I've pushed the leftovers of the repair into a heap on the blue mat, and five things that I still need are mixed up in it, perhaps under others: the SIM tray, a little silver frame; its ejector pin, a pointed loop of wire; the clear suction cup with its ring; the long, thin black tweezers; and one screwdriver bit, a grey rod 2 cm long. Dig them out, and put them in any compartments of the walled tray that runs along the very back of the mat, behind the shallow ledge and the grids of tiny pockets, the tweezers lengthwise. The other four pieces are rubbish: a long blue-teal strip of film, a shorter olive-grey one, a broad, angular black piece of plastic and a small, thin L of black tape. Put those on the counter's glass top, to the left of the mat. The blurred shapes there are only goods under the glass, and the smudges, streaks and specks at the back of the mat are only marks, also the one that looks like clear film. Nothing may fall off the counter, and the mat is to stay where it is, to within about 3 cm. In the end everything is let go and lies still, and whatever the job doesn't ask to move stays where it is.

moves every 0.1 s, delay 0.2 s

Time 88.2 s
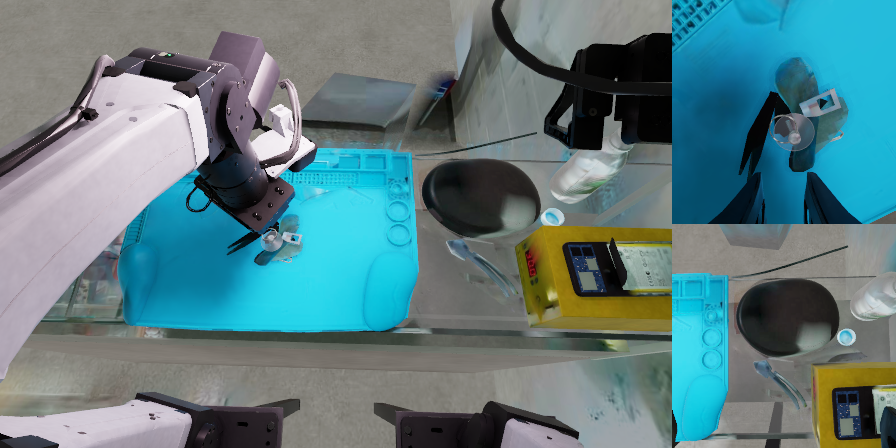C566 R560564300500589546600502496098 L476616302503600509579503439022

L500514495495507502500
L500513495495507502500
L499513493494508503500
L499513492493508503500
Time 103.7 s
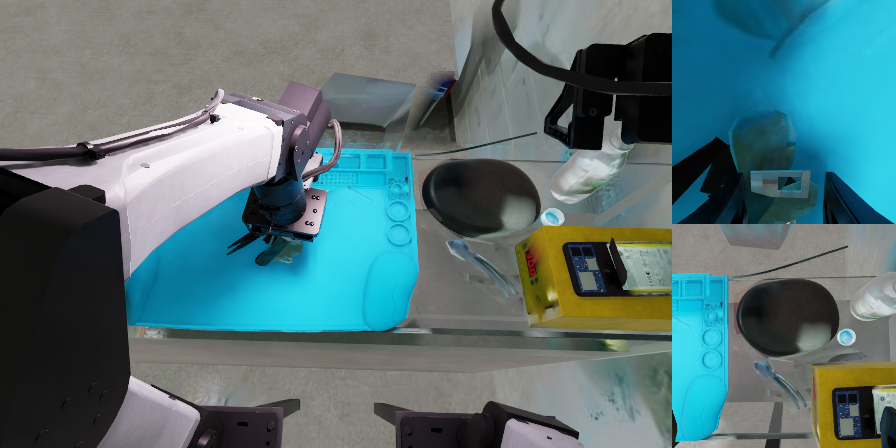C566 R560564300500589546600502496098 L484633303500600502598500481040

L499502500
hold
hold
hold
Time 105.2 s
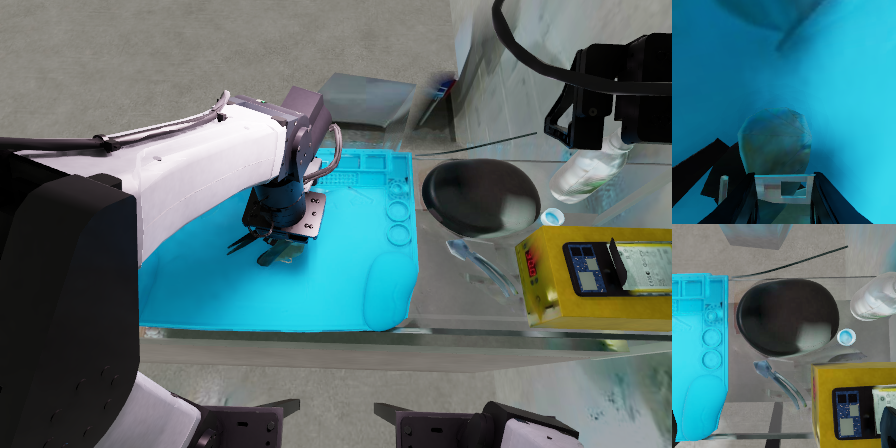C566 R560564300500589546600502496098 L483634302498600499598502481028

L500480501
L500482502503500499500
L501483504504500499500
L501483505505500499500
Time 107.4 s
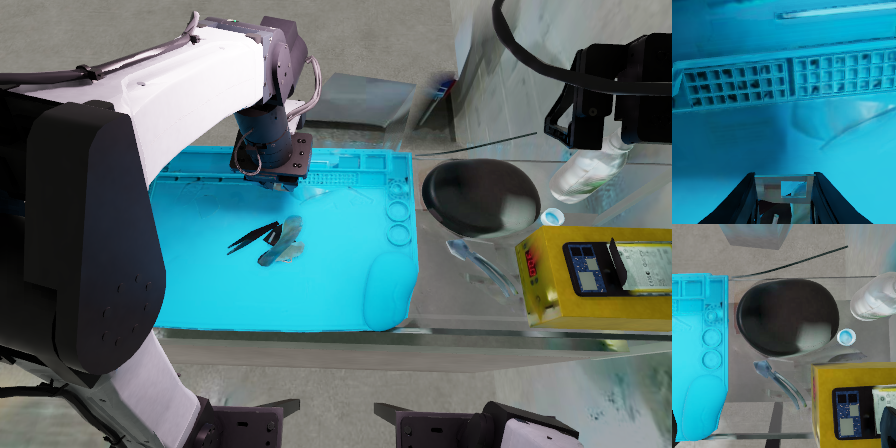C566 R560564300500589546600502496098 L479625322501600503599499489028

L486512527496497501500
L488516522495497501500
L489518517495498501500
L492521510495498501500
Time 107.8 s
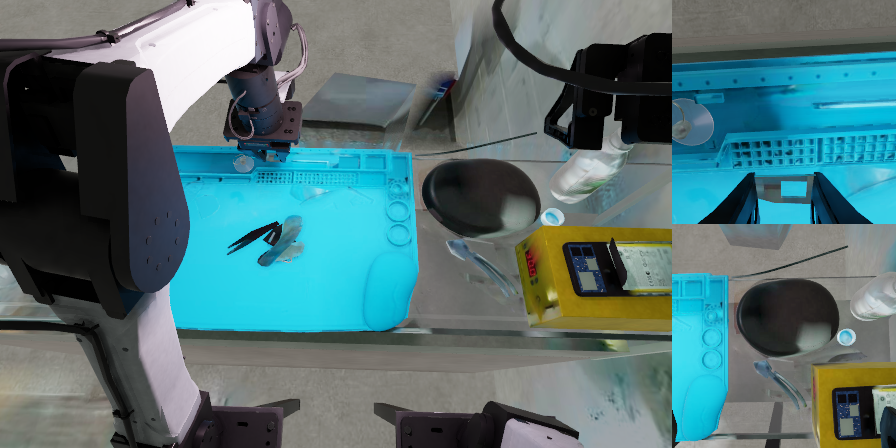C566 R560564300500589546600502496098 L476625334501600504600500494028

L494522504496498501500
L495522500496498501500
L496520501497498500500
L496521502498498500500
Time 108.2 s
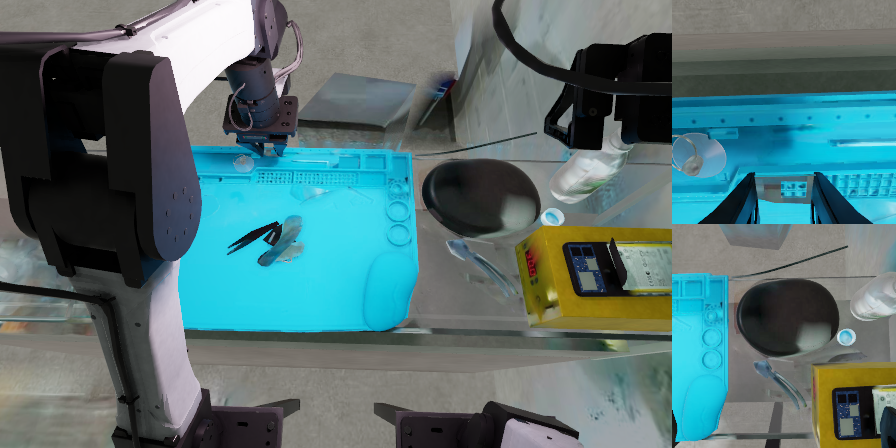C566 R560564300500589546600502496098 L474628338500600501600500495028

L496522502
L497522501
L498523500497498500500
L498523499496498500500
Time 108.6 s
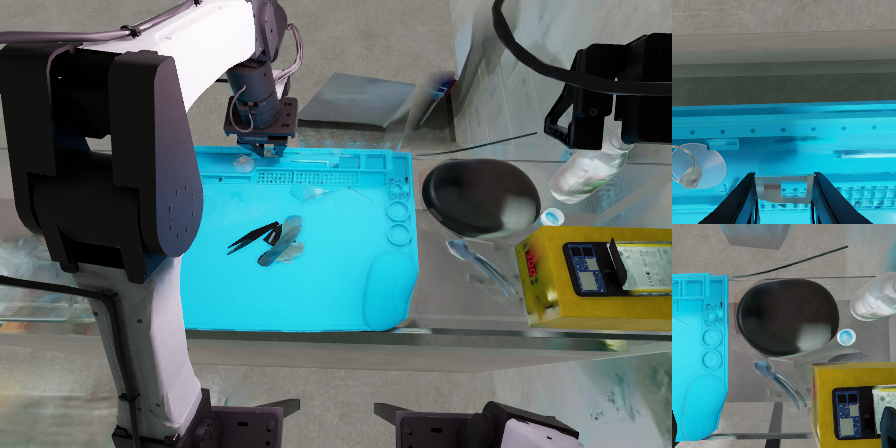C566 R560564300500589546600502496098 L474630339500600502600500496028

L498522499496498500514
L498518499497498500507
L498515500
L498513500
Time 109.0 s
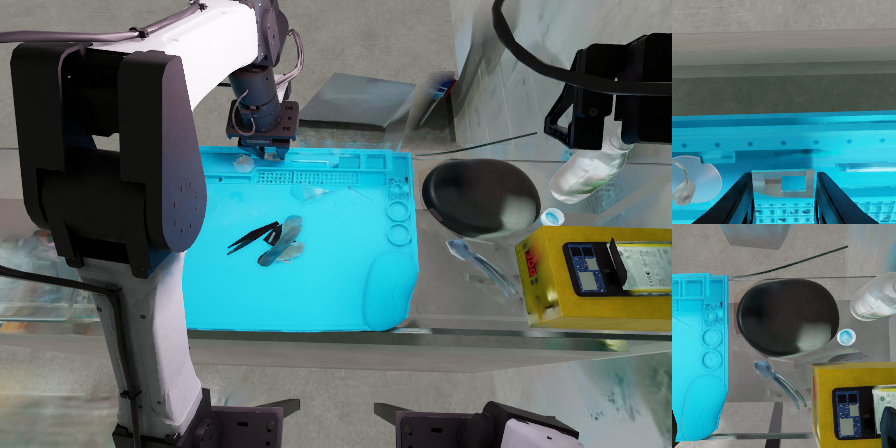C566 R560564300500589546600502496098 L474633339500600501600500496035

L498513499
L498513499
L498512498
L498510498
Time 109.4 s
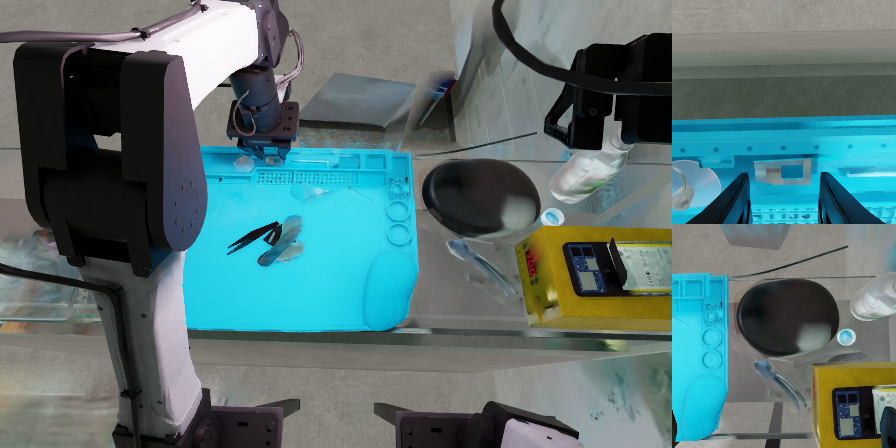C566 R560564300500589546600502496098 L474633340500600501600500496035

L498506497
L500502498
hold
hold
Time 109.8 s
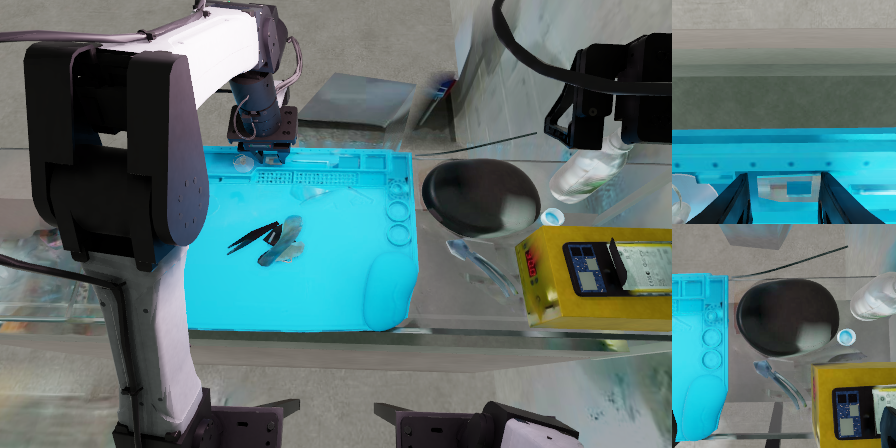C566 R560564300500589546600502496098 L473636340500600500600500498035

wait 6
L500494502
L501487504
L501479502500508500500
L501471501501516500500
L498472487501524500500
L496473475501528500500
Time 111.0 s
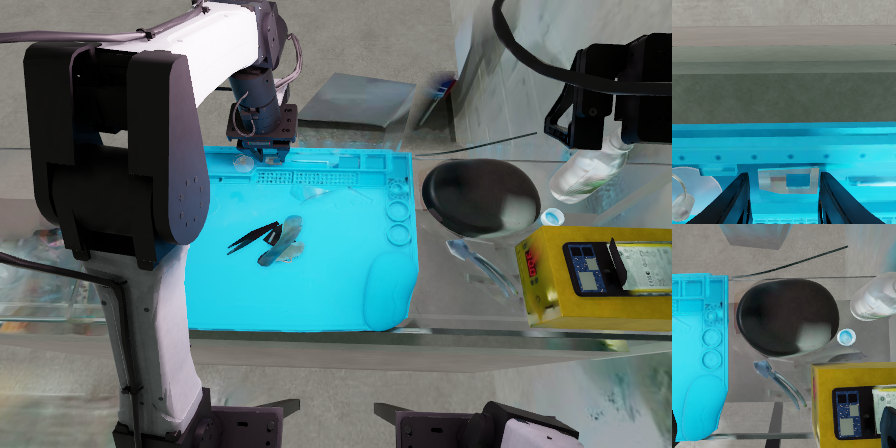C566 R560564300500589546600502496098 L473634340500600498600500496035

L495475464503530500500
L495475464505531499500
L496479469507531498495
L496483473508531498495
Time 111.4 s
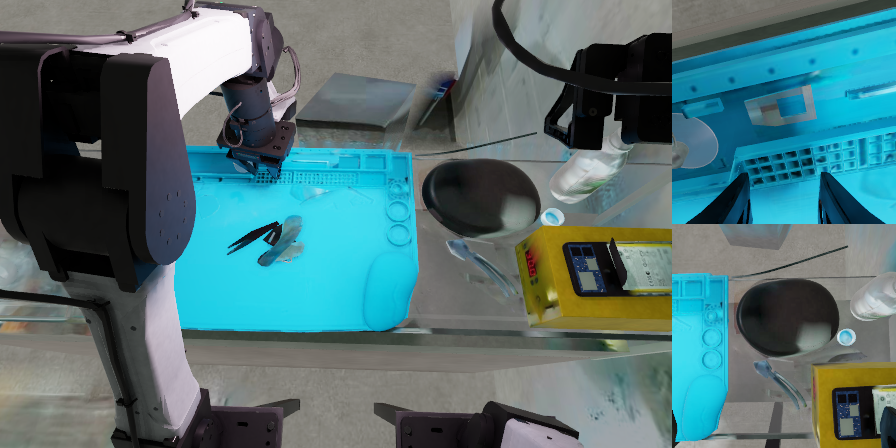C566 R560564300500589546600502496098 L471632328499600493596499473035

L496487473508531498495
L496488475507530498500
L498487487508524498500
L499487492508521498500
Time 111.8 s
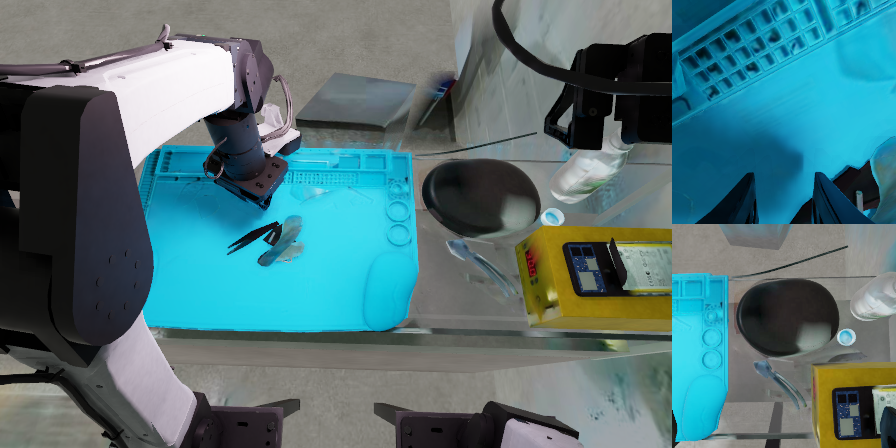C566 R560564300500589546600502496098 L469631314499600492585497448029

L499488493508518499500
L498489491506517499500
L499488493506515499500
L499488497506513499500
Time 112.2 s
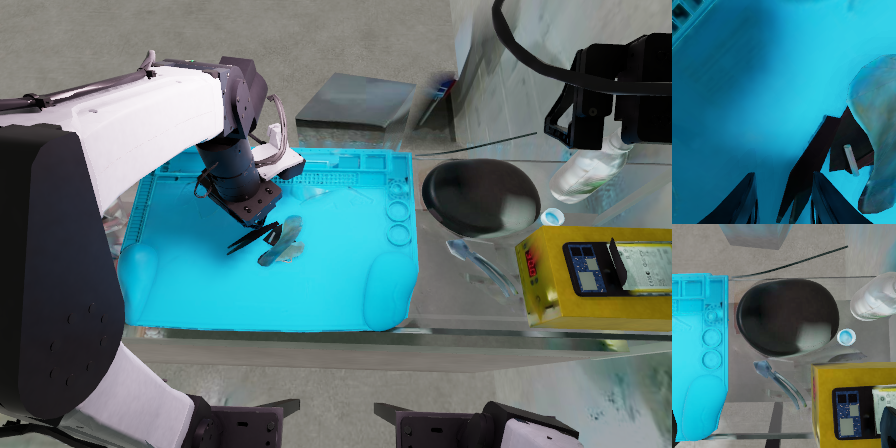C566 R560564300500589546600502496098 L468631307499600494574497433028

L499489498506513499500
L499489499506513499500
L499489499506514499500
L499489499506514499500
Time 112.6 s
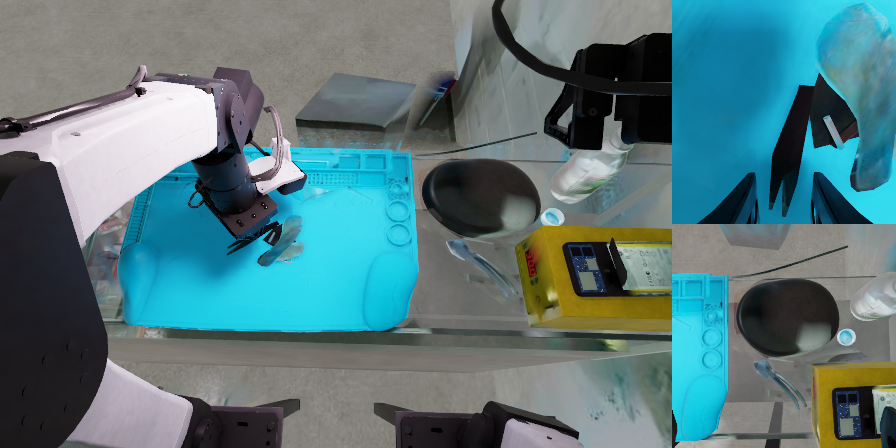C566 R560564300500589546600502496098 L467631303499600494566497425028

L499489500505513499500
L500489502505510499500
L500489505505507500500
L500490505505504500500
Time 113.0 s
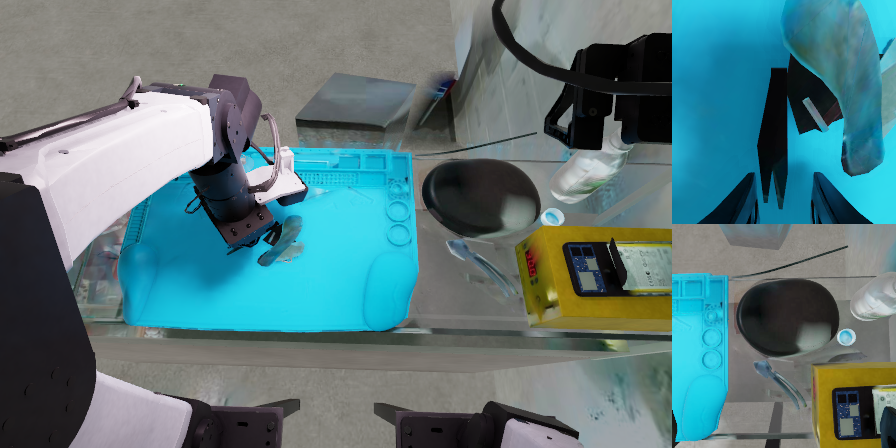C566 R560564300500589546600502496098 L467630301499600495558497419028

L500490506505503500500
L501490505505503499500
L501489506505503499500
L501491505504502499500
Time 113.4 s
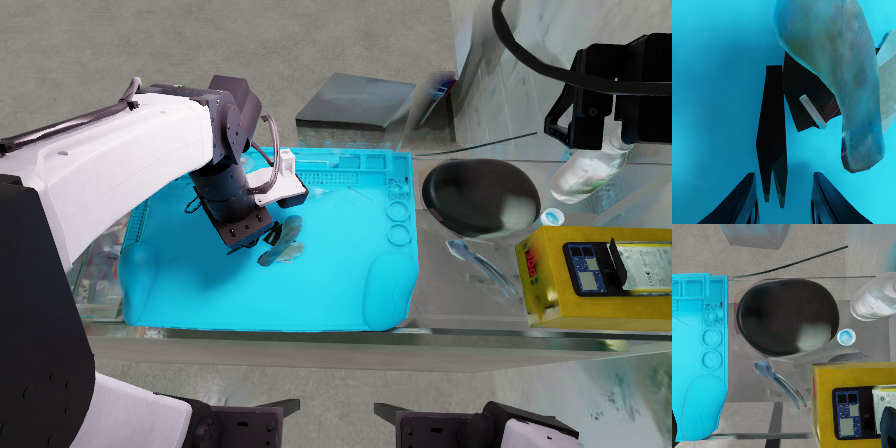C566 R560564300500589546600502496098 L467630301499600495556497417028

L501494504503501500500
L501498503
L500498502
L501498502
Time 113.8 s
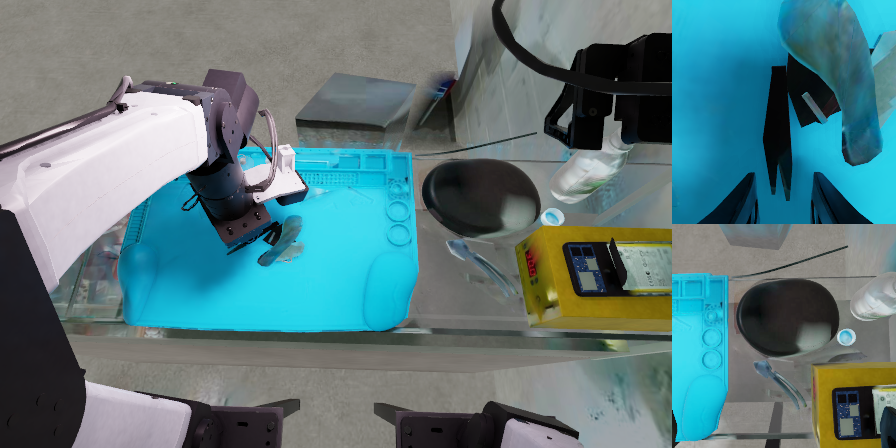C566 R560564300500589546600502496098 L467628302499600499554499416028

L501498502
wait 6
L499507501
L499513500500498500500
L499517499
L499520496498498500500
L498521493497498500500
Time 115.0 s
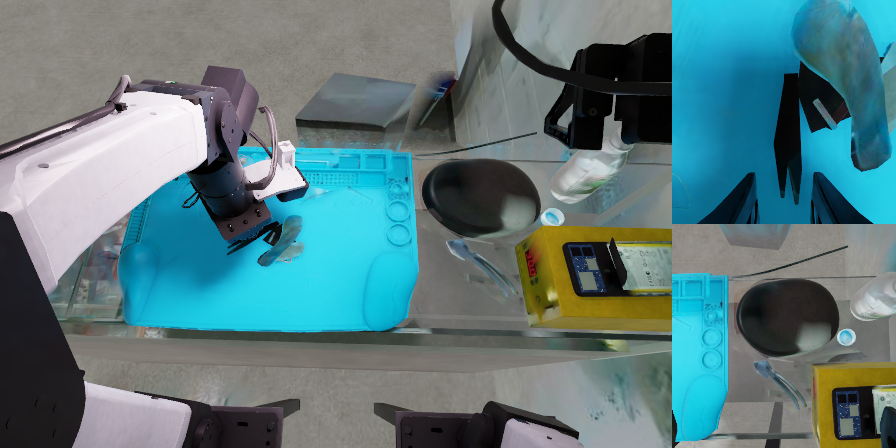C566 R560564300500589546600502496098 L467628304499600502554502416028

L498521494496497500500
L499522493496496500500
L499523494495495500500
L499520492495496500500
